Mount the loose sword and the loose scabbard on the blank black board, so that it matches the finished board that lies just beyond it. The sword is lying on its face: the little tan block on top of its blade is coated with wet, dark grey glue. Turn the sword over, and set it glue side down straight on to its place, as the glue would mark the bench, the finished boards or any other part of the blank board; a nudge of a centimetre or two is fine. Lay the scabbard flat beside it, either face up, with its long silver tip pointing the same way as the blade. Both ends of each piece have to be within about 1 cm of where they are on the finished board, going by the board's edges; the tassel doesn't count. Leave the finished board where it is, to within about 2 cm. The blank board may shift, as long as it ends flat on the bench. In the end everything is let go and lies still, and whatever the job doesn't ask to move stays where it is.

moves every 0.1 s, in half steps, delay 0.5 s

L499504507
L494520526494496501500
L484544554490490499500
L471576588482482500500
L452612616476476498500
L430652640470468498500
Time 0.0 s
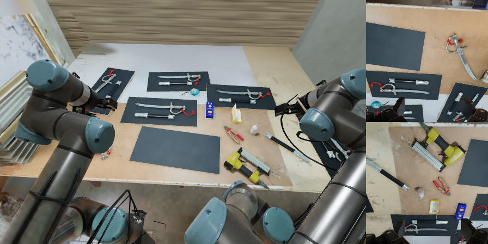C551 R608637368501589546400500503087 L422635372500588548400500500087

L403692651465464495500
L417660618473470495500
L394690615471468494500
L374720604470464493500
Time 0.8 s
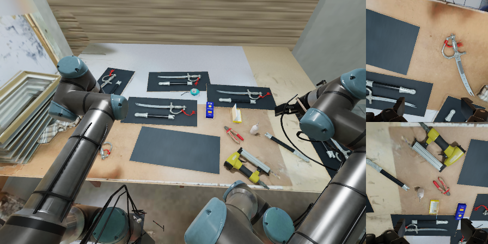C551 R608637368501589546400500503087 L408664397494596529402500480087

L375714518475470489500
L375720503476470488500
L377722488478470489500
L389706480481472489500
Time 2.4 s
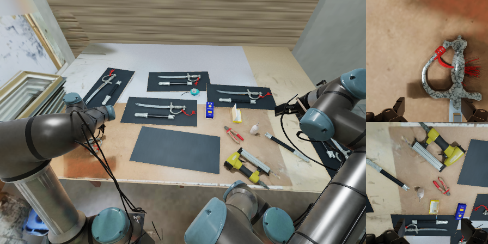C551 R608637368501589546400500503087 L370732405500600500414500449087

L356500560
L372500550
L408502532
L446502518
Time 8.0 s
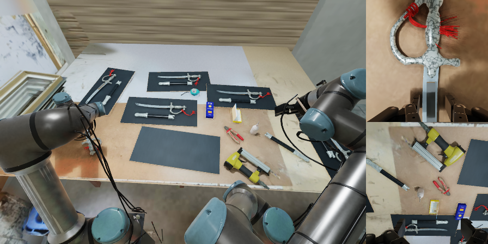C551 R608637368501589546400500503087 L351739412500600500414500449044

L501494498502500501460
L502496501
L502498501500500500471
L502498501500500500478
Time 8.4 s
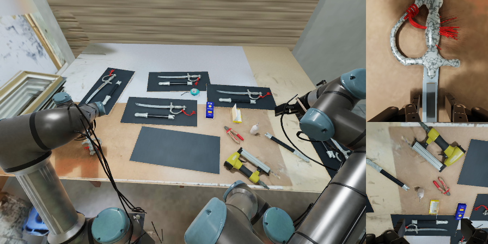C551 R608637368501589546400500503087 L351738412500600500414500449044

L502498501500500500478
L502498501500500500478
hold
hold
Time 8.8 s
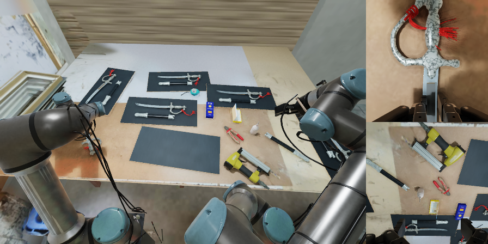C551 R608637368501589546400500503087 L351738412500600500414500449021

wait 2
L502474501
L502452501
L517410498503500497490
L532376496505500491490
L567364491510500482490
L598360486515500476490
L625372482518500469490
L645384476521500463490
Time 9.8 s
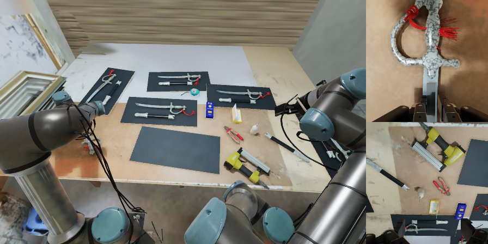C551 R608637368501589546400500503087 L352733412500600500414500449021

L616416480517502470490
L623422478517502470490
L629422477517502467490
L643416476520500464490
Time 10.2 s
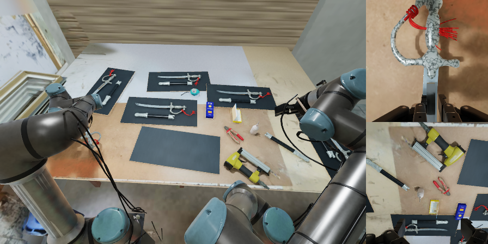C551 R608637368501589546400500503087 L360718411507600505414509449021

L654408475522500461490
L661404476523500460490
L624426479518500469490
L626426480517500467490
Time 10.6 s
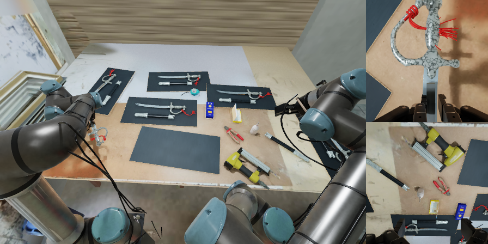C551 R608637368501589546400500503087 L376707409521597512416524451021

L630424478518500466490
L643416476521502463490
L654408475523502460490
L661404473523502460490
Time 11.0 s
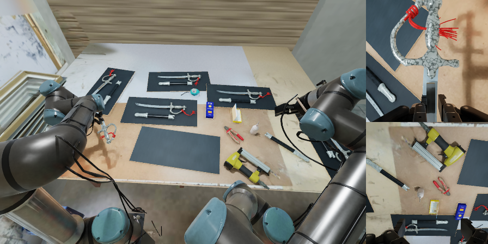C551 R608637368501589546400500503087 L395695406537590522422543454021

L624426479518500469490
L624424479517500467490
L629422477518500466490
L640414476521500463490
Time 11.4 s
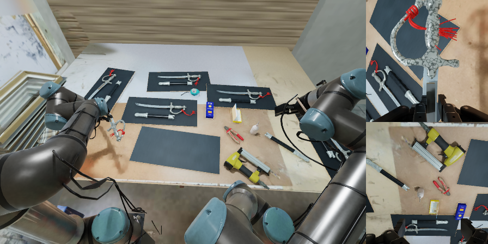C551 R608637368501589546400500503087 L412685404550582529429558459021

L652406474522502461490
L620426478517502470490
L584450484512502479490
L549472489506502487490
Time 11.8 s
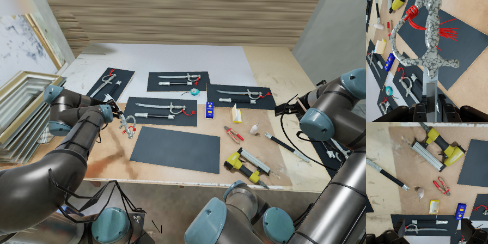C551 R608637368501589546400500503087 L428675401561571535438570464021

L524488494504500493490
L511496496
L505498497
hold
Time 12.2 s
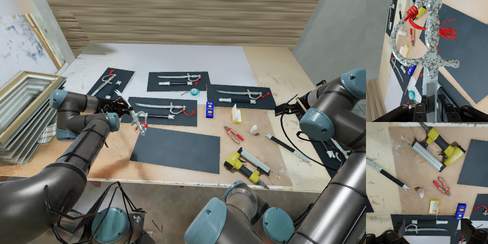C551 R608637368501589546400500503087 L442666399569561540448580470021

hold
hold
hold
L504500501
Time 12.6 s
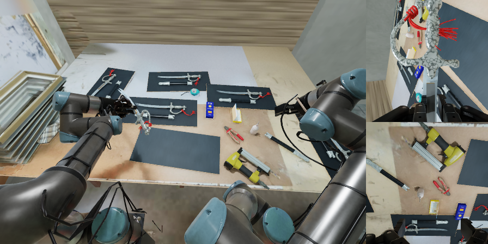C551 R608637368501589546400500503087 L445664399571558541450582471021

L513498506503500500490
L531492513506500499490
L552484522508498499490
L572476529513498497490
L595466533516496493490
L616454532522496490490
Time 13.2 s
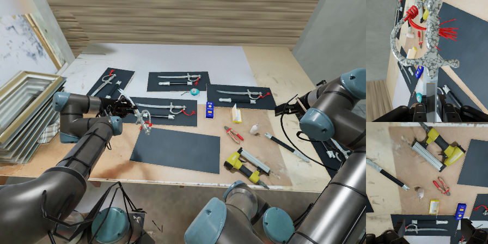C551 R608637368501589546400500503087 L446664399571557541450582471021

L633442528524496484490
L646430518526496478490
L657418506527498471490
L662408490525500464490
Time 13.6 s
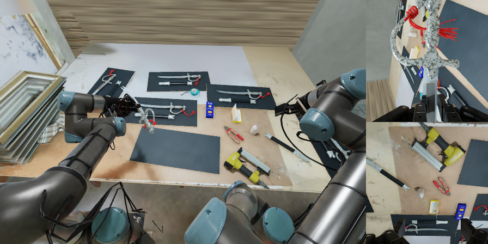C551 R608637368501589546400500503087 L454661402571554544451584475021

L661402473525502458490
L655398458523504454490
L643398445520506451490
L628402435515508450490
